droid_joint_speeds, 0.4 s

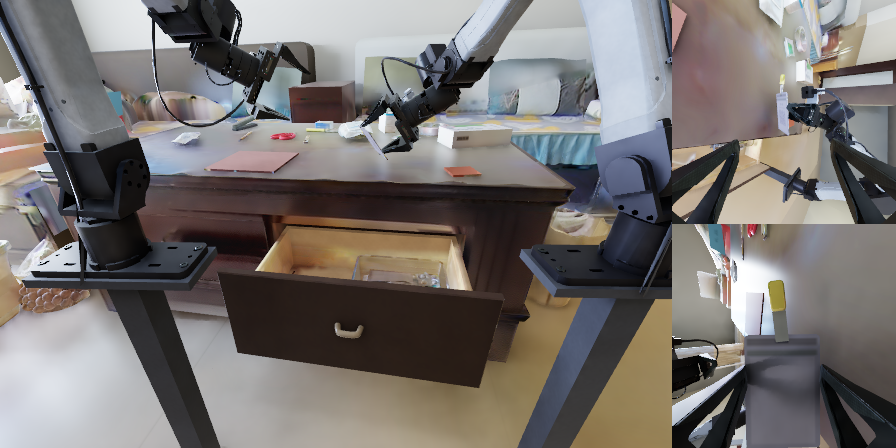R joints 20 120 74 -1 -42 40, 432 -32 72, 25 81 -54, 8 -57 -82, 77. L joints -7 88 56 -10 44 -47, 375 144 174, 44 -76 -48, 8 -50 86, 98. Camera -315 8 225, 89 7 -46, 6 -100 -3

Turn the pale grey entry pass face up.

[0.01, 0.13, -0.22, 1.14, -0.08, 1.00, 0.25, -0.21, 0.55, -0.22, 1.50, 0.04, -0.87, 0.00]
